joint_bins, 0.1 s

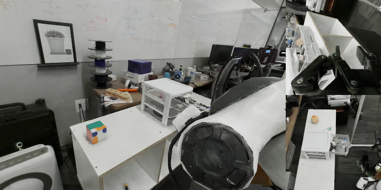R joints 95 32 -51 -137 -35 124 36, 402 130 104, 27 -80 -53, -42 40 -82, 39. Camera 275 537 396, 70 -60 -39, -62 -78 8

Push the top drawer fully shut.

130 131 127 124 121 130 136 113
